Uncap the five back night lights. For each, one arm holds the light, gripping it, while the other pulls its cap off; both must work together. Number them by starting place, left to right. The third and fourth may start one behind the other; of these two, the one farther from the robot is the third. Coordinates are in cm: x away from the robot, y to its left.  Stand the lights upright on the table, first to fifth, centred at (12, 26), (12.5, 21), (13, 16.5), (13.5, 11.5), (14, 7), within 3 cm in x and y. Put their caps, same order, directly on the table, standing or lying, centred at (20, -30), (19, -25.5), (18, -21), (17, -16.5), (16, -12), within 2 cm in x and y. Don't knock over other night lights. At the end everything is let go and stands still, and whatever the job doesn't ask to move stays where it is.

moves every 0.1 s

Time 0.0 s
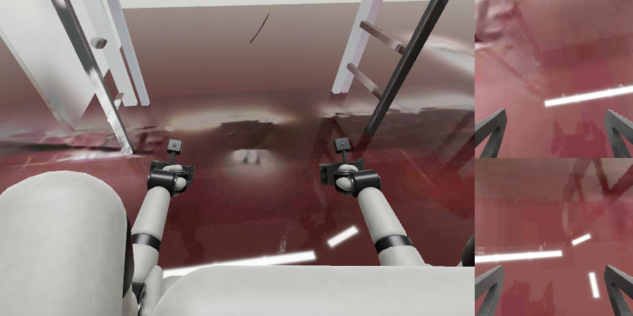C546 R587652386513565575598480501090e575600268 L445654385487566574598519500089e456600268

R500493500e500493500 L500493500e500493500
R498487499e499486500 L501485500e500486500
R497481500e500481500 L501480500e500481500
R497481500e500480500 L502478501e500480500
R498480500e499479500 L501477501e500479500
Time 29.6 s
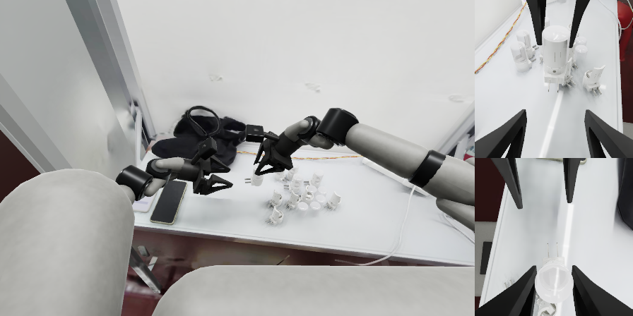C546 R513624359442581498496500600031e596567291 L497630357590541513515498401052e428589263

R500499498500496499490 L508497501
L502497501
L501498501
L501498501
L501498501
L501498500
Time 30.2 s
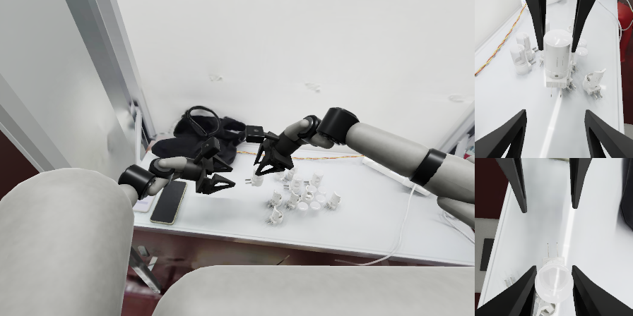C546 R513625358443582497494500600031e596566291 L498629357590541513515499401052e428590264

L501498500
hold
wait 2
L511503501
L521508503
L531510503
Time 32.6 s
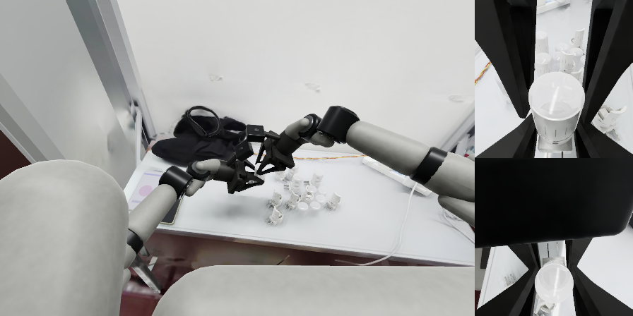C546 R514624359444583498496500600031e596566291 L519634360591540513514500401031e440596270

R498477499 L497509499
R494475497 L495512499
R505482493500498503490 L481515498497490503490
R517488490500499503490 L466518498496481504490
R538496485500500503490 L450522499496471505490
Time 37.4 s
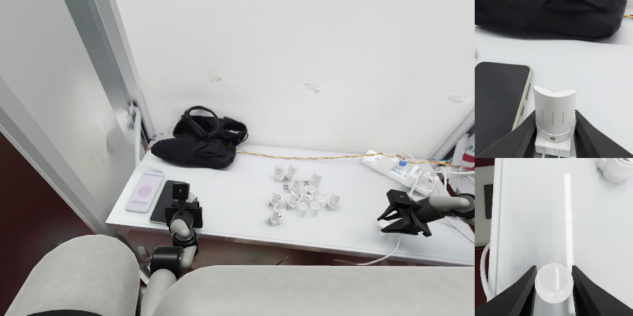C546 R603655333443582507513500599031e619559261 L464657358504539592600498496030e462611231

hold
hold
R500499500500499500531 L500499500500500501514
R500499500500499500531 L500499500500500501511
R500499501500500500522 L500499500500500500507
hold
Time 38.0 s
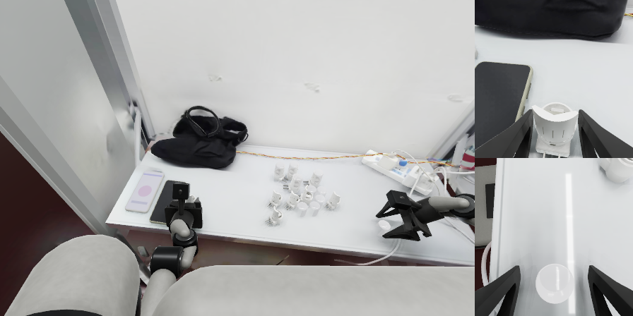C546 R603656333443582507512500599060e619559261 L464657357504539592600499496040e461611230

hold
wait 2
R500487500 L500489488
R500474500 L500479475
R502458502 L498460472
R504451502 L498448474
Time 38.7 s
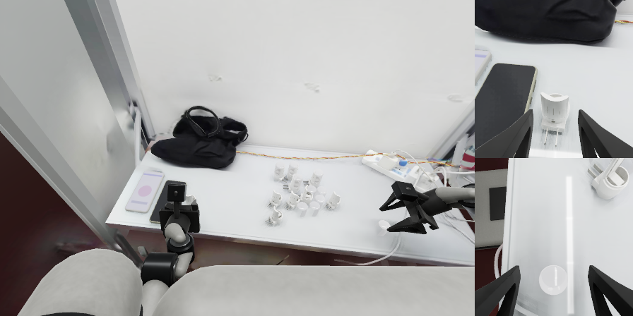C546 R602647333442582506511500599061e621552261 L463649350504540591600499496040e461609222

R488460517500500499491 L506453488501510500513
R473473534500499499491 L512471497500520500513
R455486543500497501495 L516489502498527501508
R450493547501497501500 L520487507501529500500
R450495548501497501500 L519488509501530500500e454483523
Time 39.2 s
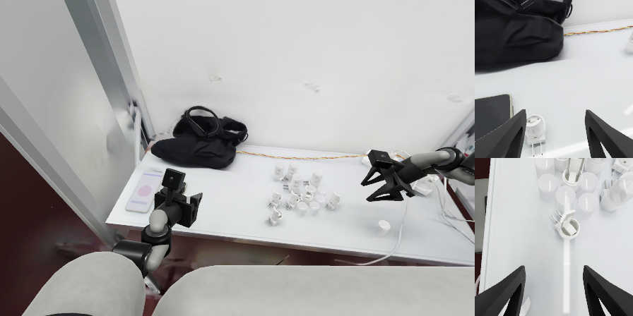C546 R587636350444583504509501600051e618554267 L470635348538540583591498459053e446603222

R450494549501497502500 L517490509500530501500e454481528
R453494550501497502500 L516490509500530502500
R452493550501497501500 L516488509501529501500
R460503540 L516489509501529500500
R469513529 L519489508500530500500
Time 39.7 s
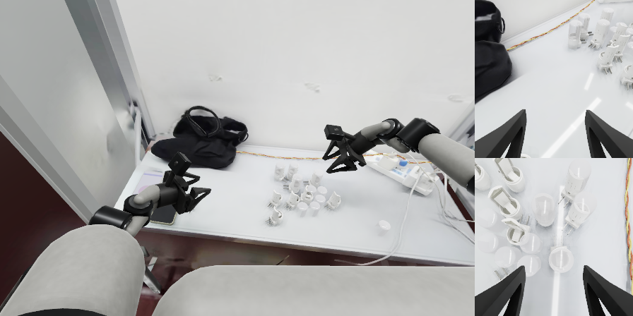C546 R567636374444582503505499600051e604568283 L479631352574541553559499419053e429596238

R484519512 L518489508500530500500
R493516501 L516487510502530501500
R500507500 L514488510502528501500
R502502501 L513487510501527501500
R500499501 L509489508501516500500
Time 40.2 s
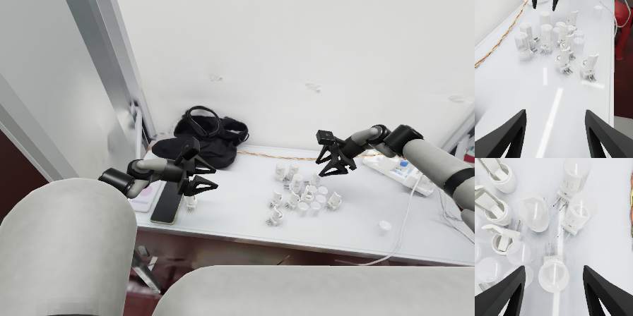C546 R565642375443582502505501600051e599572287 L486628355590541512514498401053e426590259

L504491505502505500500
L502497500
L502500499
L502500499
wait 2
R500503500
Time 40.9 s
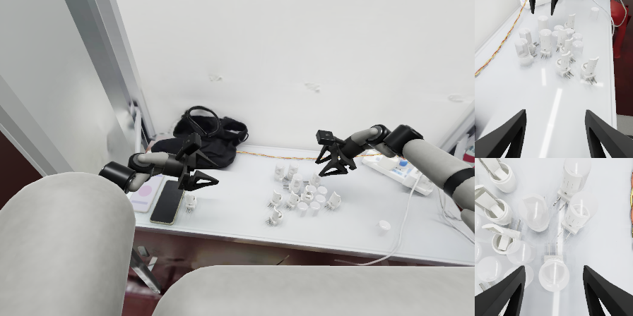C546 R565642375443582502504500600051e599572287 L487626356590541510512499401053e426589262

R500508500
R500512500
R501512500
R501511500
R500509501
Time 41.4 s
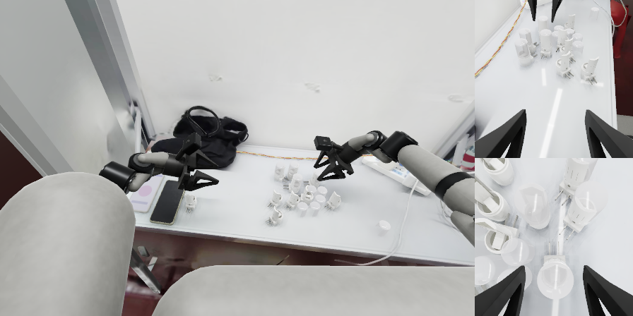C546 R565647374444583502504501600051e597574288 L487626357590541510512499401053e426589262

R500504501
hold
R501499501500500501472
R501499501500500501472
R501500501500500500485
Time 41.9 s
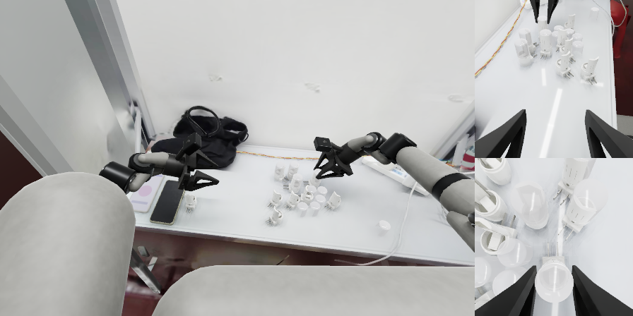C546 R565648375443582502504500600031e596574289 L487626356591541510512499401053e426589262

R501500500500500500493
R501500500500500500493
R501499500500500500493
R501487500
R501476500
R499456500
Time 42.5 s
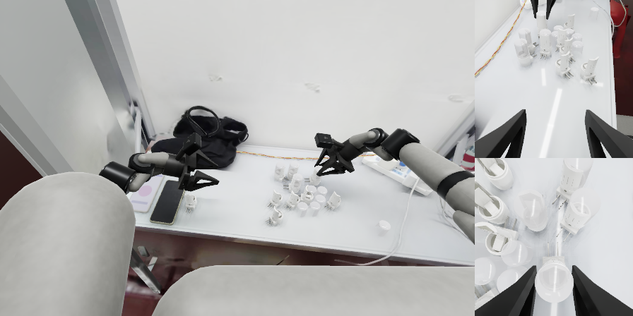C546 R565642375443582503504500600031e598572287 L487626356591541510512499401053e426589262

R498443499
R480449493500498500490
R464462487500497499490
R448484479499496500490
R441496478499496501490
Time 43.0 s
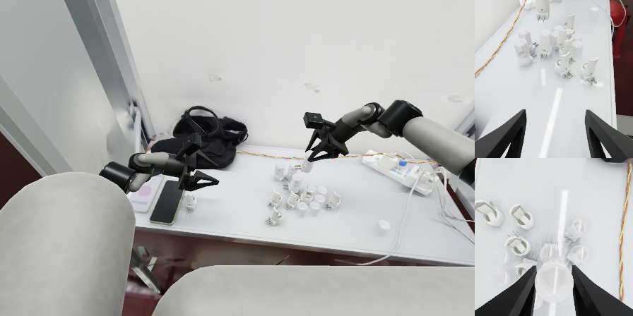C546 R549624370444583500500499600031e604565285 L487626356591541510512499401053e427589262

R441500479499496501490
R438499479500496501490
R439499481500496500490 L512502501
R442498482500496500490 L524505502
R456496488501497501490 L529504504
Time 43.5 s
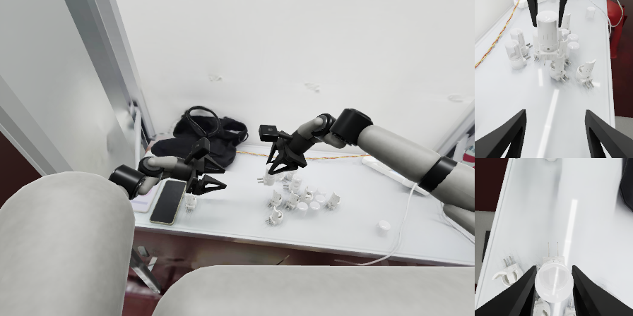C546 R520625360443582495493501600031e598570288 L493629355591541508510498401053e428591263

R468495491501497501490 L525500508
R485498496 L512498508
R495498499 L503497505
L498498505
L497498505
L497498504
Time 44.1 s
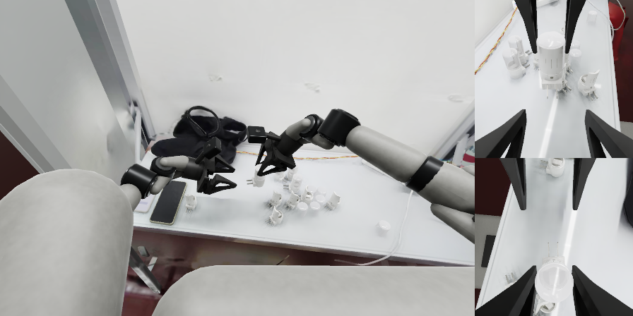C546 R515625358443582494491501600031e595571289 L499629356591540508510499400053e431592264

L497498504
L498498503
L499498502
L499499501
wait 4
L510504502
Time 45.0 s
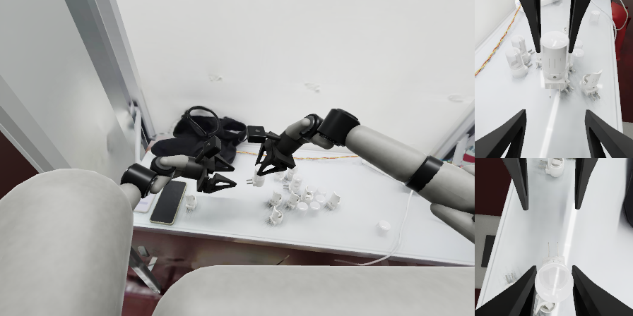C546 R515625358443582494491501600031e595571289 L499629357591541510511499401053e432593265

L521508505500501500500
L531511505500503500500
L534511506
L531506506
L528503504
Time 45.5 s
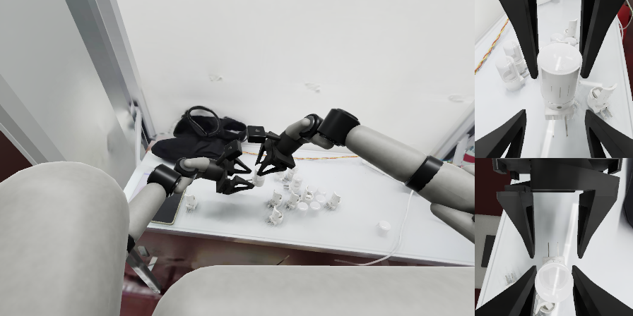C546 R515625358443582494491501600031e595571289 L513634359591541508509500400053e439595270

L521503502
L516503501
L509502501
L504501500
L501501500500501500469
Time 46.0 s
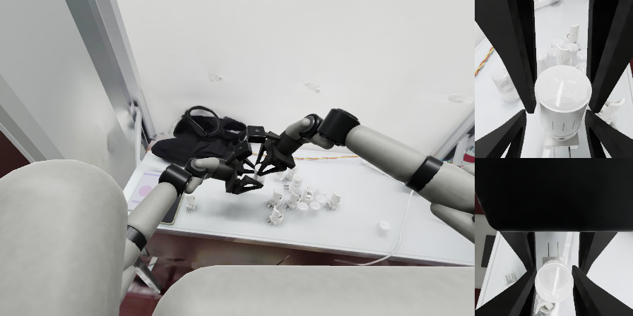C546 R515625358443582494491501600031e595571289 L518635360591541508509500400046e442597271

L501501499499501500469
L501500499499501500482
L501499499500501500491
L501499499500501500491
R499500498 L501500499500500500491
R500497498
R500494498 L501501499
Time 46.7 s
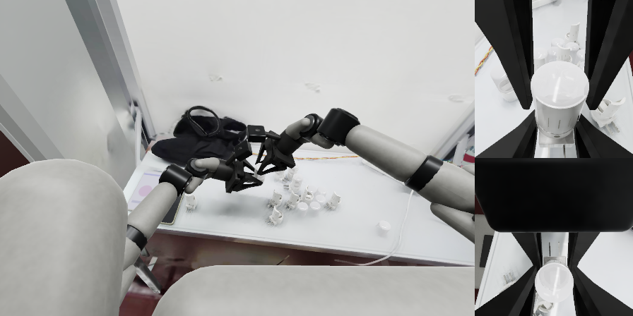C546 R515624359444582496492500600031e596571290 L518636360591541508509499400031e442597272

R500488499 L500503499
R499482500 L499505500
R497477499 L498508500
R495474498 L496512500
R492474496500498503490 L493515500498499502490
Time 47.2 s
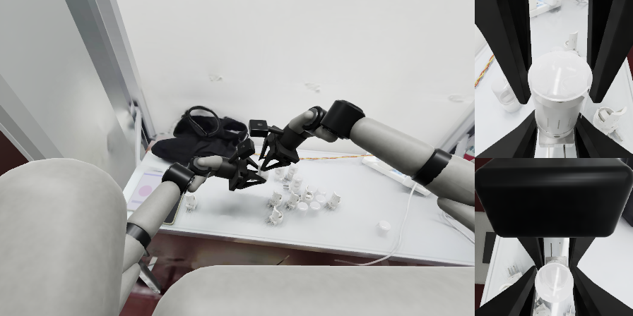C546 R515618358445583496492500600031e597568290 L520635360591540507507501400031e443597272

R492476497500498503490 L492516499497498502490
R501491502 L498503499
R503498502
R502499502
R502499502
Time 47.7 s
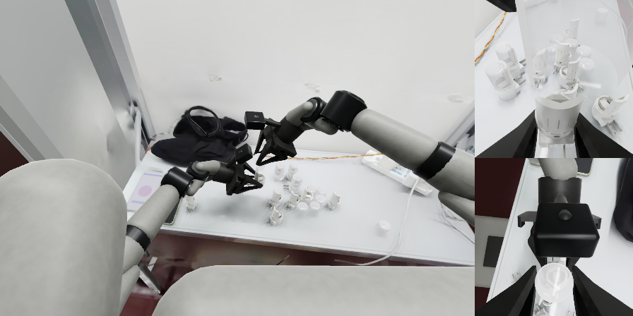C546 R513614358443582495490499600031e597567291 L518639360591541507508498400031e443597272

R502499502
R502499502 L500498501
R502499502 L500498501
R502499501
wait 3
R511504495500505500490 L499499494500490500490
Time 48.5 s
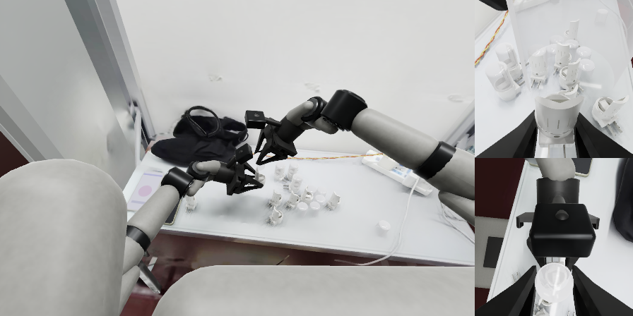C546 R514613358443582496492499600031e598567289 L519638360591541510511500401031e443598270

R521509490500510500490 L498499488500480500490
R537518481499517499490 L496505482499476500490
R546523476499522499490 L494509482497474500490
R552527472499524499490 L496507484498474500490
R552529469498524499490 L497506485499475499490
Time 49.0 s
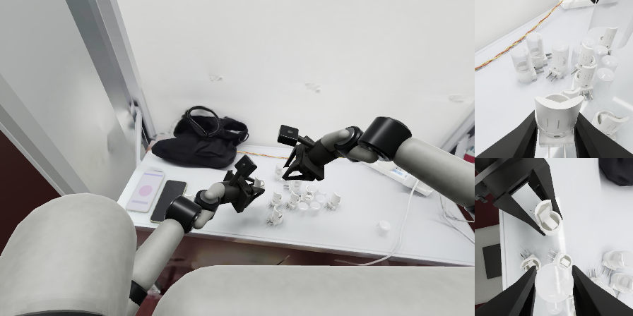C546 R534621350445581517528498596031e611569272 L517638354577541549553500415031e443604250

R550531467498524499490 L497514483499480500490
R549531468498525499490 L499520480498484500490
R541538469497522500490e518483467 L501526485498492499490
R534544471497518500490e513480479 L503530491
R523545482498510500490 L500532498
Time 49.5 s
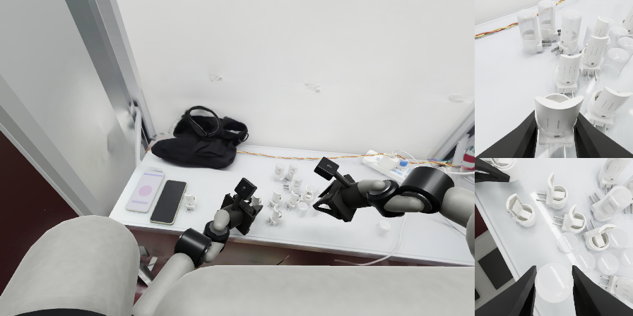C546 R555637338455582536562500578031e619566255 L515651348567541562568498427031e449607239

R514547490499503499490 L501527500
R502538497 L502519501
R494531497 L502513501
R495520501e493512501 L502505501
R495513501e495506503 L502501501
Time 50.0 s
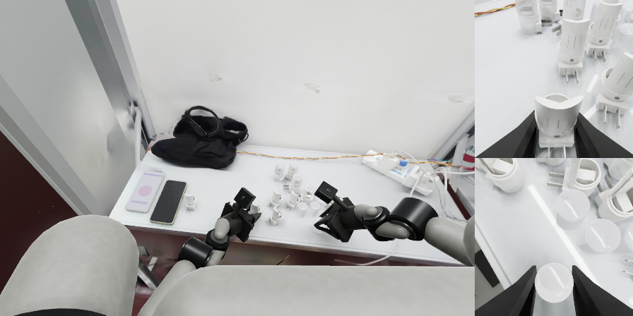C546 R558655335456583535564501577031e616574251 L515659348566542562569498428031e451608240

R497503504 L502499501
R498499504 L502500501
R497498502
R497498502
R497498501
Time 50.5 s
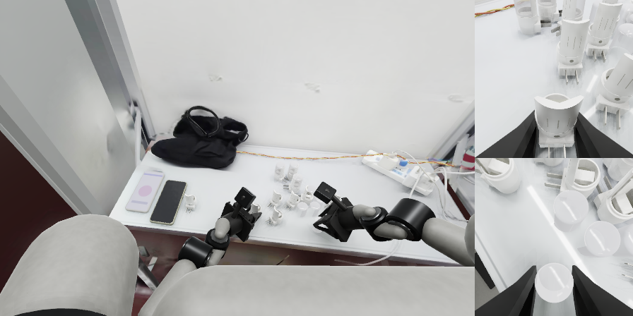C546 R558655336456582536564500577031e616574252 L515659348567542562569498427031e451608240

R498499500
hold
hold
hold
R500499500500500500526 L500499499500500500514
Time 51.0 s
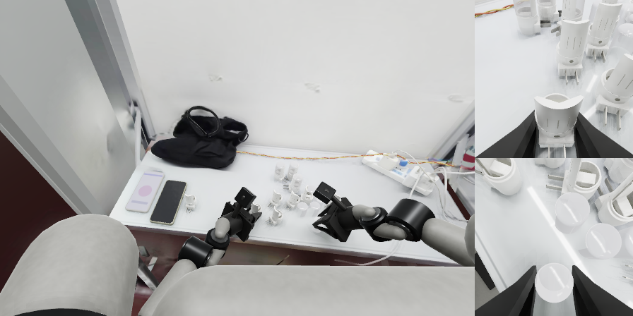C546 R558655336456582536563500578031e616574252 L516659348567542562568498427031e451608240

R500499500500500500526 L500499499500500500511
R500499500500500500518 L500499499500500500507
hold
hold
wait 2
R500486500 L492491493
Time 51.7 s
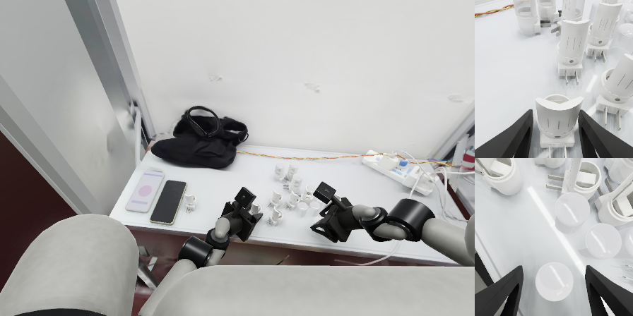C546 R557655336455582536563500578055e616573252 L516658348567541562568499427041e450608240

R500473500 L484483485
R501458502 L480469482
R505450504 L480460482
R499462515500489498486 L482455492500505500513
R495479524500478498486e496494521 L479463501500510501513
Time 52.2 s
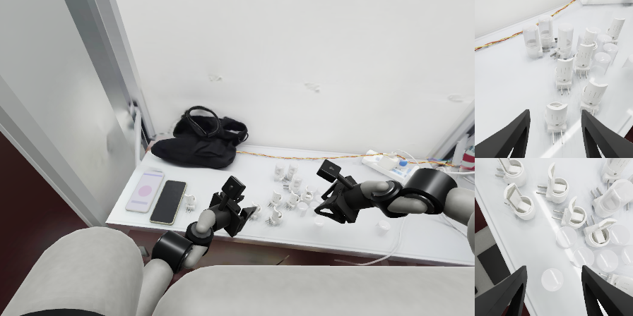C546 R556637339452582530554500584044e619563257 L507639342570540559564499424049e440602234

R493490535500474499494e488510527 L476479511498518502507
R487489541501472501500 L476481521500524501500e466477543
R484488546503472501500 L470485528501525501500e472476550
R483490542502472501500 L469485528501525501500
R482491541501472501500 L471483528501525501500
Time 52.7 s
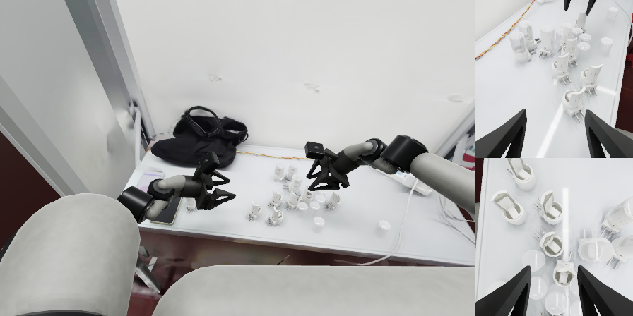C546 R552636355444583505510501599041e611570272 L497633350587542526530498405052e428594251

R483490542501472501500 L472481529501524500500
R484500533501478502500 L480481525501520499500
R485511524501484502500 L487484520502515499500
R491516511500492501500 L496490511501508499500
R495513504 L500496505
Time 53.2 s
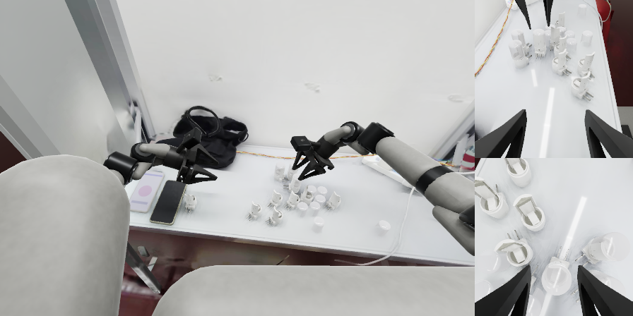C546 R546641368445582485475501597041e593575290 L486626360591542499499500400052e429587271

R499504502
R503501503e501494503
R502499502e502494502
R501497502
R499497501
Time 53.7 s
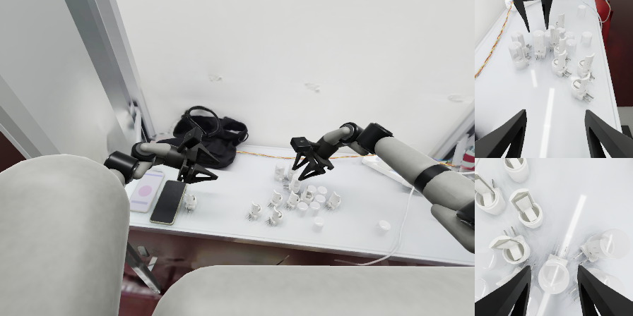C546 R547642369446583486475501597041e593574291 L487626360591541499499500400052e429587271

R499497501
R500498501
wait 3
R502500500
R504501500
R503502500
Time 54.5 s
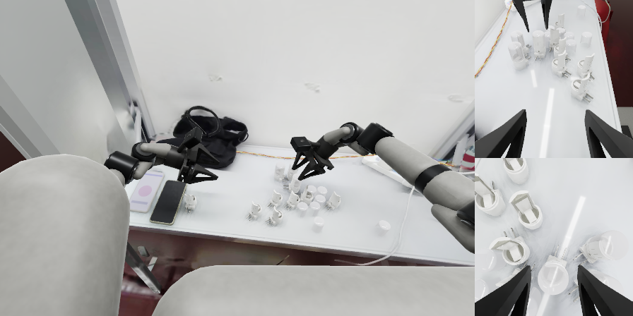C546 R547642369445582486475500597041e593574291 L487626360591541498499500400052e430587271

R502504499
R500507499
R499508499
R499509500e496497504
R499510501e495497505
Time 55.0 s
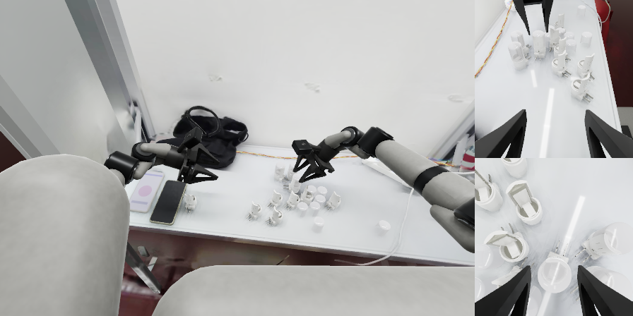C546 R548645369444582486477500597041e592574291 L487626360591541498499499400052e430587271

R500510500
R497507500
R497505500
R498503499
hold
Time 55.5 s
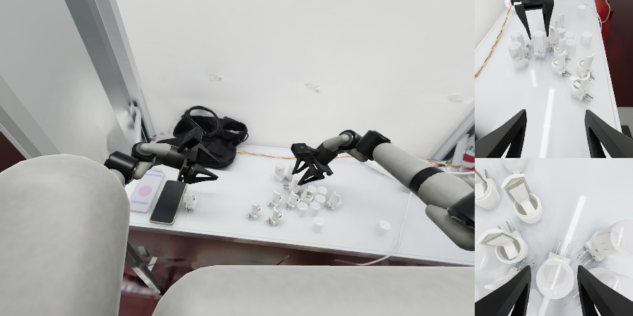C546 R547648369444582486476500597041e590574293 L487626360591541498499499400052e430587271

hold
R499502500
R499504501
R499503500500500500482
R499500501500500500482
R500499501500500500491
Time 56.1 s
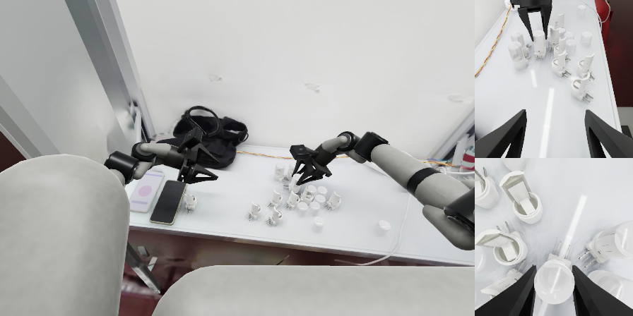C546 R547649369445582486476501597031e590575293 L487626360591541498499499400052e430587271

R500499501500500500493
R501500500500500500493
R501499500500500500493
R501486500
R500473500
R495453499
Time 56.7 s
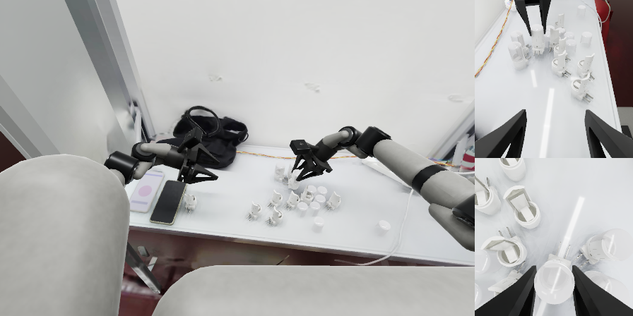C546 R546642370444582487476500597031e592573292 L487626360591541498499499400052e430587271

R491442496 Le496493502
R471451488 Le495492502
R456466483500501499490 L497498502
R444487476e499494502 L509499504
R440497475499501500490 L522502502
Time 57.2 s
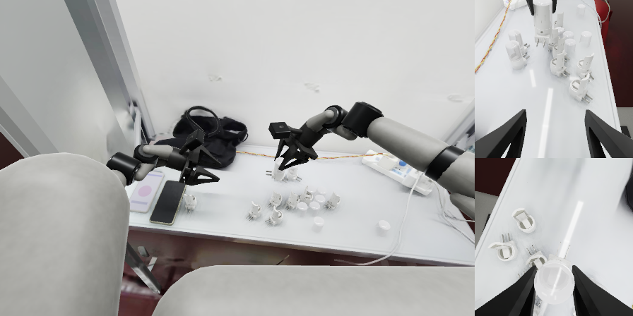C546 R527625362446583487477500597031e598566290 L489628360591542499499499400052e429587272

R453498483 L530504499
R463495489 L532505497
R482497495 L518502499
R495499499 L508499500
L503499500
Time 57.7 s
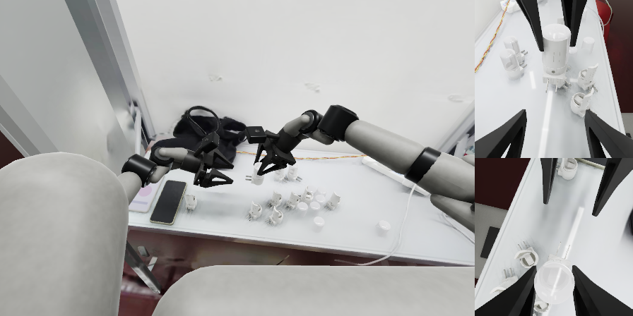C546 R514624358444582487477500597031e594568292 L497629359591541498499499400052e432589273

L502499500
L502499500
L503499500
L502500499
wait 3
L511503500500502500500
L522506500500504500500
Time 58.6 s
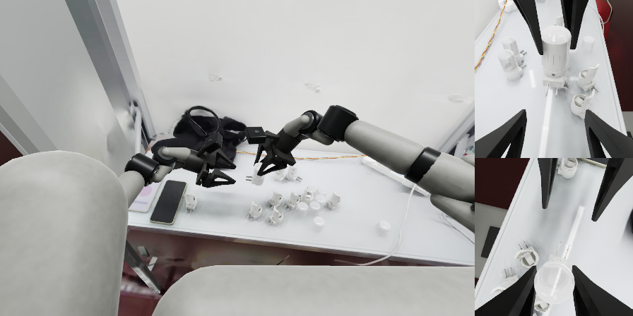C546 R514625358445582487478500597031e594568292 L500630359591542497497499400052e433589274

L531507500500505499500
L532508500500505499500
L529505500500503499500
L526504499
L520503500
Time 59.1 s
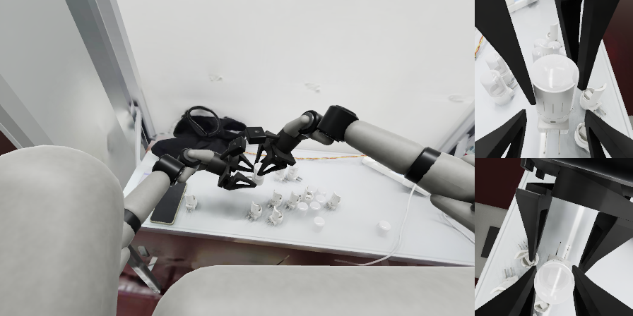C546 R514625358445582487478500597031e594568292 L514633359591541492491500400052e440591278

L515504500
L507503500
L501502500
L499501500500500500469
L499501500500500500469
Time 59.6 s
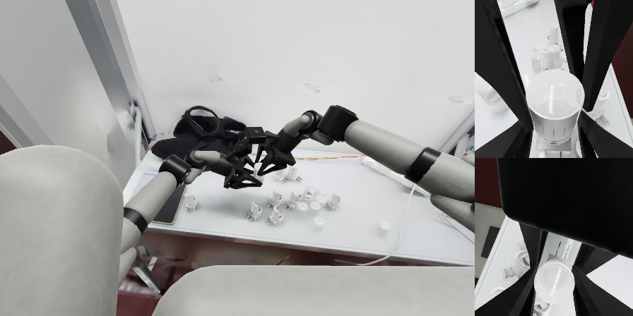C546 R514625358445582487478500597031e594568292 L518634359591541492491500400035e442592278

L499501500499500500483
L499501500499500500491
L499501500500500500491
L499501500500500500492
R500496499 L499502500
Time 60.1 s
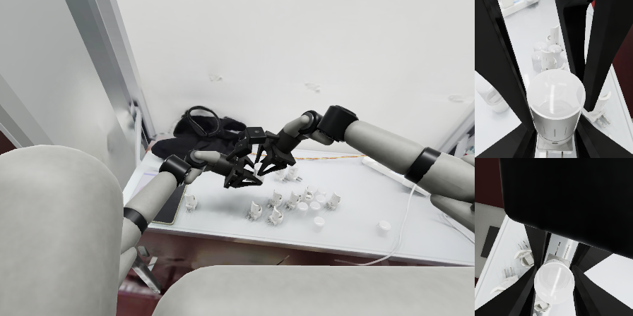C546 R514625358445582487478500598031e594567292 L518634359591541492491500400031e442592279

R500493499 L498502500
R498486499 L498503500
R497481500 L499505499
R497477501 L498508500
R496475498 L496511499
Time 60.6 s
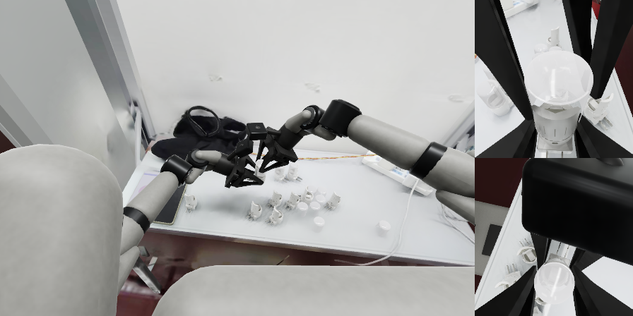C546 R515620358446583488478500598031e596565292 L518635359591541492491500400031e443592279

R497478499 L497508499
R500485500 L502500500
R502491499 L501500500
R501494499 L502498500
R512500495499502501490 L497497497501489499490
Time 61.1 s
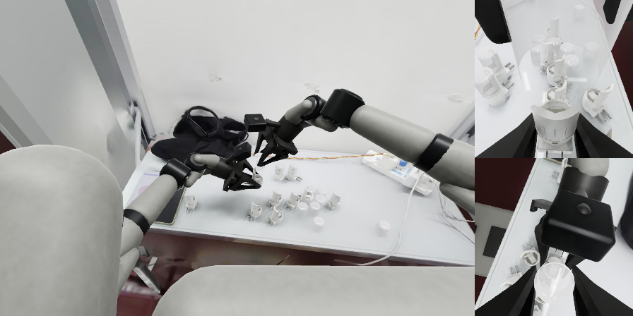C546 R514615358445583488477499597031e597563292 L518637359591542494494499400031e443593277

R525505490499504501490 L492497494501477499490
R544515483499507500490 L486501488499472499490
R556522477498509500490 L483505487498472500490
R561524474498509500490 L486501488499472499490
R562524474499509500490 L488499489500472499490
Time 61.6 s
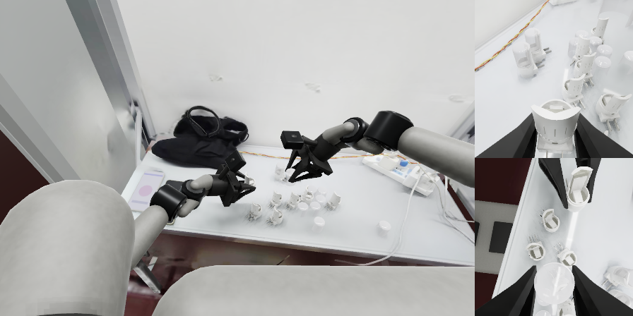C546 R537622349444583495490500600031e611558278 L511638356582542539543500409031e436598257

R560523473499509500490 L489501489499473499490
R560522472499509500490 L490501490499473498490
R558527474499509500490 L491500492500472498490
R555532476499510500490 L492500493500471498490
R540542482499507500490 L492502493500473498490
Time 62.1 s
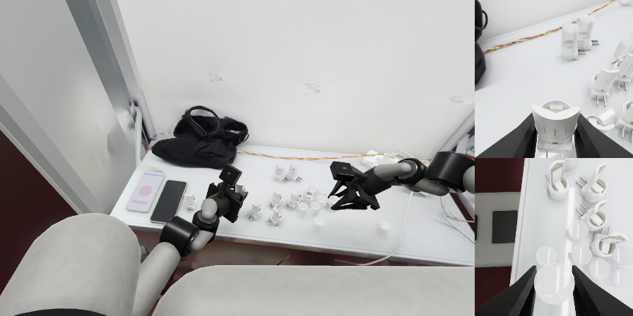C546 R565636337444582503506500600031e620549264 L503640353553542574581500442031e443604239

R525550487 L493505491501476498490
R509545494 L494518491500486499490
R497537498 L496529493500496499490
R494524501 L496533497
R495514502 L500528500
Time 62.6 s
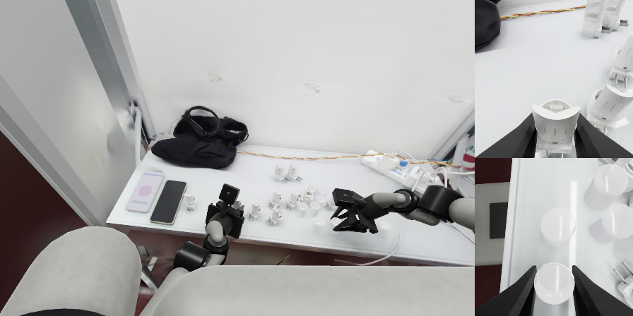C546 R569656334444582503508501600031e618560263 L501654349540543581590499456031e450608233

R498506502 L501517502
R500501503 L501511502
R499498501 L502502503
hold
hold
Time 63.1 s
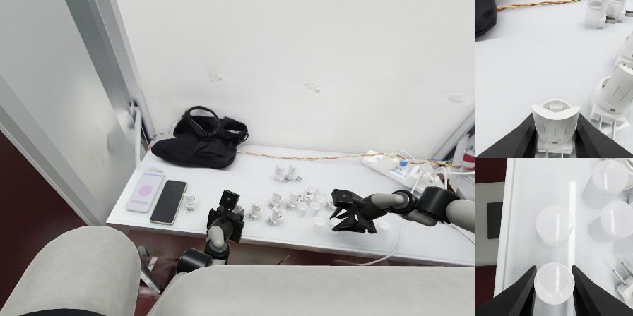C546 R569657334443582504508501600031e617562263 L501658349540542582590499456031e453608234

hold
hold
hold
hold
hold
